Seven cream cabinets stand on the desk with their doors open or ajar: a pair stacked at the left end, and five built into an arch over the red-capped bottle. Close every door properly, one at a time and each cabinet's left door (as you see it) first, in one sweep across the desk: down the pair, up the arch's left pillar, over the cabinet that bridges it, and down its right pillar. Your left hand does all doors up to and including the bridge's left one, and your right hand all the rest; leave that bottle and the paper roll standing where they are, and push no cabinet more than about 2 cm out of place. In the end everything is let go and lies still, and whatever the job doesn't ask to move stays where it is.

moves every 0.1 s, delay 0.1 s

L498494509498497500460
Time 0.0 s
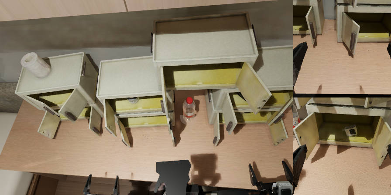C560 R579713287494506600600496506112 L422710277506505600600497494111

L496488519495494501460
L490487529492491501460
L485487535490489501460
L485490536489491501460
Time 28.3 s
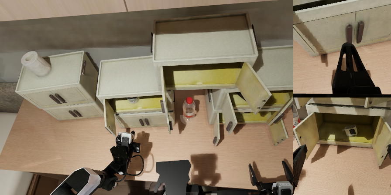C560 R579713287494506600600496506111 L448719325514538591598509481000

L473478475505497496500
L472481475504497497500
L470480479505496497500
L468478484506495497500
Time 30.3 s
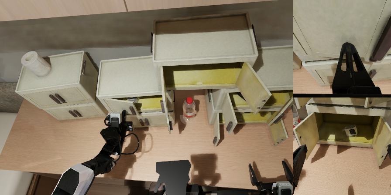C560 R579713287494506600600496506111 L443700345508525596600503491000

L509503509499503500500
L509501499500504500500
L510500492500504500500
L517499479500505499500
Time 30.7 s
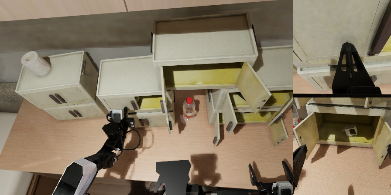C560 R579713287494506600600496506111 L444701349509525596599503490000

L524496468499507499500
L532492464500509498500
L537490465501510498500
L539492466501511498500
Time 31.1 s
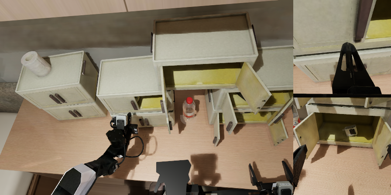C560 R579713287494506600600496506111 L448702341510527596599503488000

L541493467501512497500
L542494467501512497500
L542494468500511498500
L543494468500512498500
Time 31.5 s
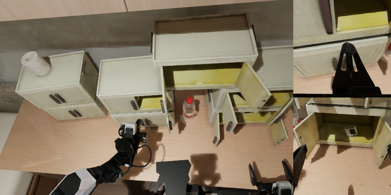C560 R579713287494506600600496506111 L461700331519526595598502480000

L544494468500512498500
L543494468500511498500
L544496469500511498500
L544497469500512498500
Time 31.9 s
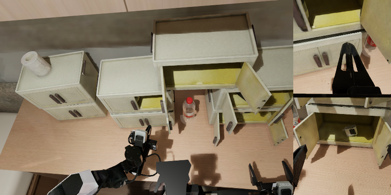C560 R579713287494506600600496506111 L472698324525525593596501474000

L544498470500511499500
L544497475500510499500
L546497478500510498500
L544499492500508499500
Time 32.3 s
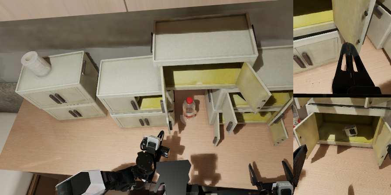C560 R579713287494506600600496506111 L487696316534524591594499465000

L541500503501507499500
L535502514501504500500
L528504519501502501500
L509503517501501501500
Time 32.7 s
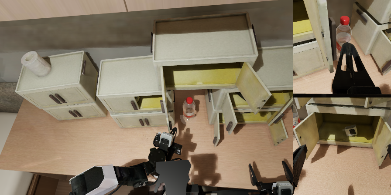C560 R579713287494506600600496506111 L499694320538521590592498461000

L492503513501500501500
L476500510500499501500
L467495508
L462491507501499500500
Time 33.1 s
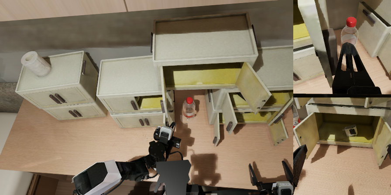C560 R579713287494506600600496506111 L497697325536522590593500463000

L462490511
L464490514
L464491516501499499500
L467490521
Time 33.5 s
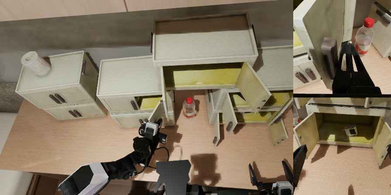C560 R579713287494506600600496506111 L482695331535523591593501464000

L473491524
L482493518
L488494516
L495495515502501500500
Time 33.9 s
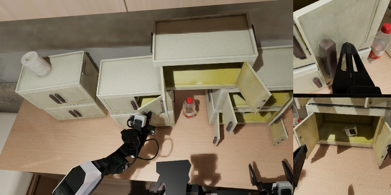C560 R579713287494506600600496506111 L473694338533522592594500466000

L496495515
L498499512
L500500508
L502500506
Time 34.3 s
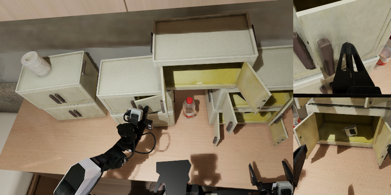C560 R579713287494506600600496506111 L470692344532520592594501467000

L504500505500503500500
L504500505500504500500
L504500505500503500500
L503500505
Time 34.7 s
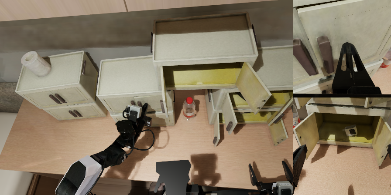C560 R579713287494506600600496506111 L469692347533520592594501466000

L504500503
L505500500500503500500
L505501499
L505501499
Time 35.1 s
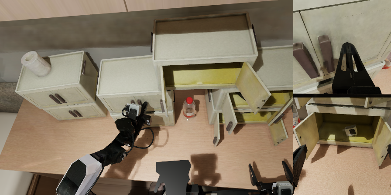C560 R579713287494506600600496506111 L469691348534520592594501465000

L505501498
L505501498
L504501498
L504501498
L503500499
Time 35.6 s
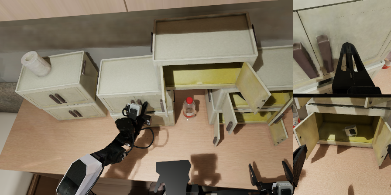C560 R579713287494506600600496506111 L469692349534520592594501465000

L502500499
hold
hold
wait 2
R500499500500500500460 L501496496
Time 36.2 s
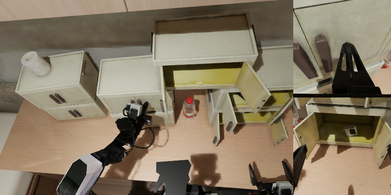C560 R579713287494506600600496506111 L470692349535520591593501464000

R500499500500500500460 L501494492500502499500
R500498501500500500460 L504486483501504499500
R500497502500500500460 L504476475502505498500
R500495503499500500460 L506469472502507498500
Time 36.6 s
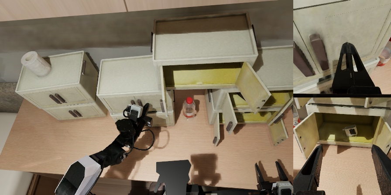C560 R579713287494506600600496506058 L471690345538521590592501461000

R500493503499500500460 L507464473503508497500
R499490504500500500466 L508460476504508496500
R499489504500500500481 L508460477504508496500
R500488506 L508461478504508496500
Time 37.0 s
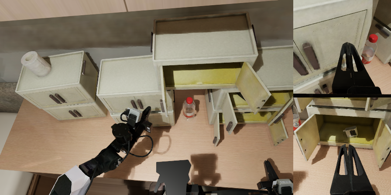C560 R579710289494507600600496506001 L475680337547518586588500452000

R500485507 L507461478504509496500
R500483509499500501500 L507462478504509497500
R500481510 L507462478504508497500
R500480512 L510464480503509496500
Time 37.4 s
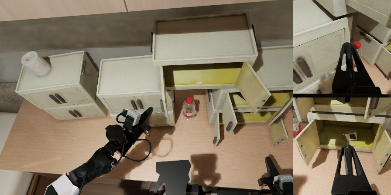C560 R579705291494508600600496506000 L478667329557514581582499442000

R499479514 L514466482503509496500
R499478516499499501500 L522476491502507497500
R501477518 L530486498501507498500
R498475520 L537498505500506500500
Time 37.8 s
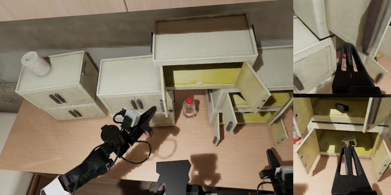C560 R579698297494509599600497506000 L484655325566507575575498434000

R499475521 L540506509499505501500
R499474523 L540507513500505501500
R499473525 L540507516500504501500
R499472527500500501500 L535507522500503500500
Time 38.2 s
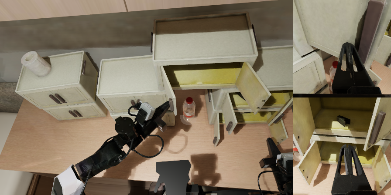C560 R578690304493509599600497507000 L495654328570506571571499430000

R498471528 L532508526
R498471528 L525509533500499500500
R497471527501499501500 L520510538501496500500
R496469523502499501500 L515511534500495500500
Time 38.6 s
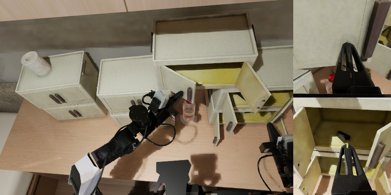C560 R577677315493508599600498507000 L507653337572503569569499428000

R496467519 L512511528500494500500
R494464514503499501500 L508508519500495500500
R492462510504498501500 L506506512500497500500
R483468508503495501500 L498503504
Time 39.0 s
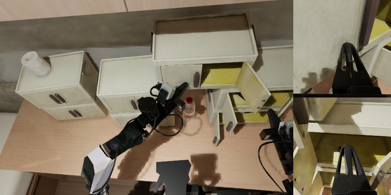C560 R575665322492506600600499508000 L511655346568502573573499432000

R476474507502493501500 L493501499499499501500
R466486507500490501500 L481500490498499502500
R461493506499488501500 L471496483498499502500
R458498506498487501500 L464493479498499501500
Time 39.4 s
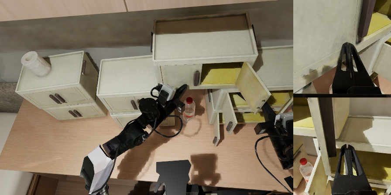C560 R566657324484503599599500516000 L510658344568506573573499432000

R459499507498489500500 L462490478499499500500
R460499509498491500500 L461491477499498500540
R460499510499492500500 L462493476499498501540
R462499514499493500500 L463493476499499501540
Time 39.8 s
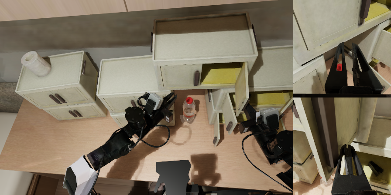C560 R552656326472506596596501528000 L499659336567510573574500432020

R464500518498495500500 L463494477499499500540
R469500525 L463495476500498500540
R473500529 L463497476500498500540
R480500533 L464497475500499500537
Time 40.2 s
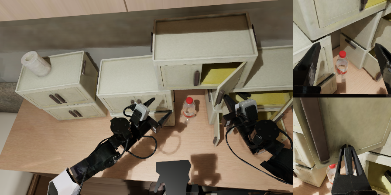C560 R540656332467507594594501533000 L489659328567513573574500432074

R486501536499501500500 L464497476500499500522
R494500524 L475496484500498499509
R498500517500502500500 L477496485
R500498513 L479499485
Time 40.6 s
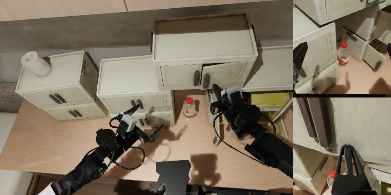C560 R533658344467509594594501533000 L478660320566515573574500433110

R500497513 L479502485500499500500
R500499509 L484498490
R500500505 L486498491
R501500503 L488500492
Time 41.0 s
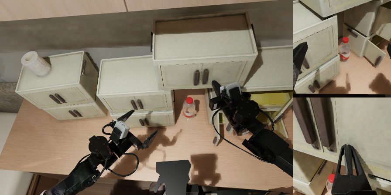C560 R533657347467508594595501533000 L473661315566515574575500433110

R501500502 L488501491499499500500
R501500502 L489500493
R501500502 L490499493
L491500494
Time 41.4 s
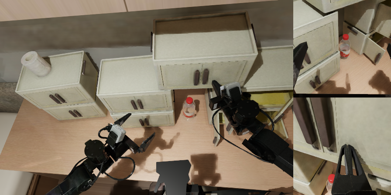C560 R533657347468508594595501532000 L470661312566516574575500433110

L491501494
L491501495
L493500496
L495499498
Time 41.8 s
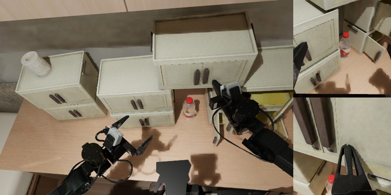C560 R533656347468508594595501532000 L468662311566516574575500434110

L497500499
L498501500
L497500500
L497500500
L498500500
hold
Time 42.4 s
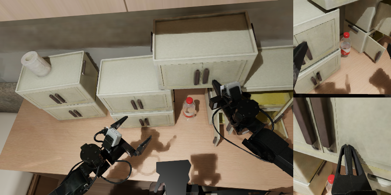C560 R533656347468508594595501532000 L467662310565516574575499434110

hold
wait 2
R500505489499501500500
R501508479497501499500
R501515469495500499500
